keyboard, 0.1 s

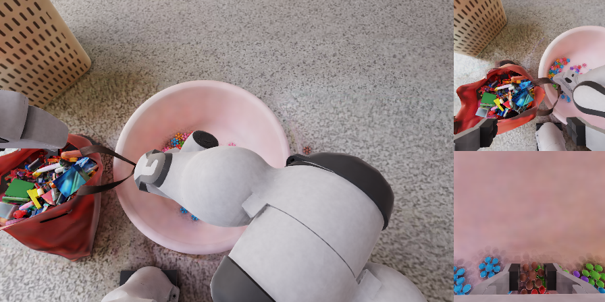R -169 834 96, -42 83 -37, -68 -1 74, 26. L -354 430 133, -2 100 -1, 100 2 1, 77. Camera 871, 0 96 27, 100 0 0

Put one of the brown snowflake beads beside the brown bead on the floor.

R> d21 r13 w10 i1 l1 x5
